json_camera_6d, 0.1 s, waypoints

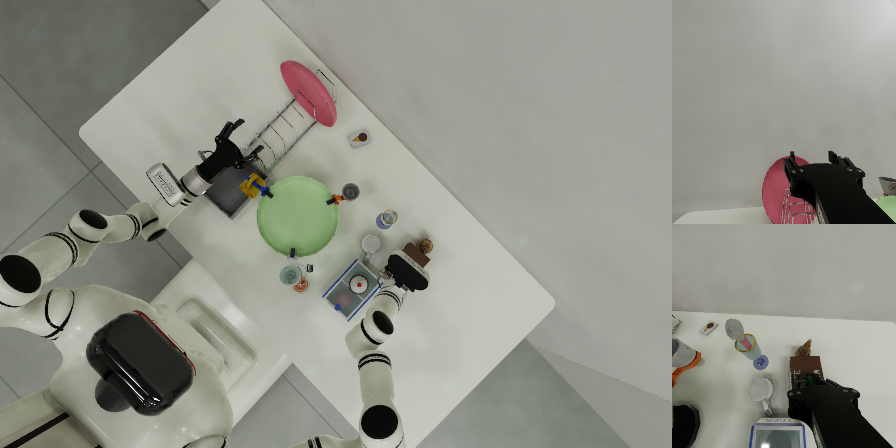R 175 106 1273, 33 -31 89, 76 65 -6, 18. L -196 -194 1156, 77 -59 -24, 60 80 -6, 67. Camera 1354, 1 -7 -100
{"right": {"position": [0.175, 0.106, 1.273], "rotation": [0.558, -0.699, -0.447, 0.760, 0.647, -0.061], "gripper": 0.018}, "left": {"position": [-0.196, -0.194, 1.156], "rotation": [-0.227, 0.098, -0.969, 0.600, 0.798, -0.060], "gripper": 0.067}}

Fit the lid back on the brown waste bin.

{"right": {"position": [0.172, 0.109, 1.274], "rotation": [0.559, -0.701, -0.442, 0.761, 0.645, -0.061], "gripper": 0.005}, "left": {"position": [-0.196, -0.194, 1.156], "rotation": [-0.227, 0.098, -0.969, 0.600, 0.798, -0.060], "gripper": 0.067}}
